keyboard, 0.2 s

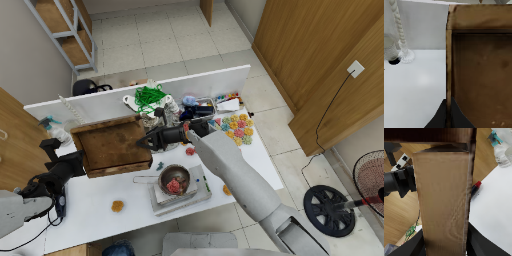R -178 606 294, -98 17 -10, 5 70 72, 36. L -383 614 249, 0 57 82, 98 -17 11, 4. Base. Head 0 60. Camera 964, 0 87 50, 100 0 0

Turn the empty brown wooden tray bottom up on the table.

R> x36 L> x4
